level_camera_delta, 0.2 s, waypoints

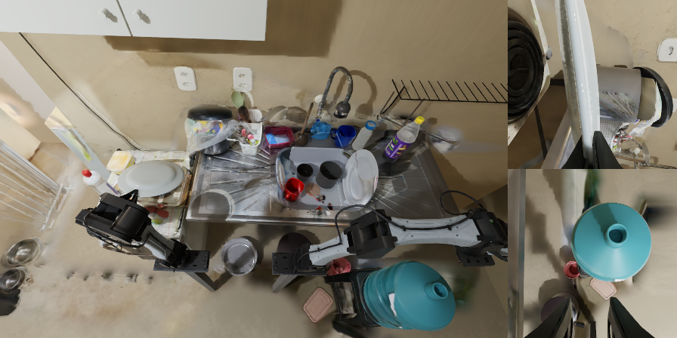R 657 726 166, 49 87 -2, -4 0 -100, 25. L -475 879 437, 24 21 95, 5 -98 21, 4. Camera 1098, 2 84 54, 100 -2 0

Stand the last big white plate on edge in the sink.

R499498500500500500499 L507490500507504497496
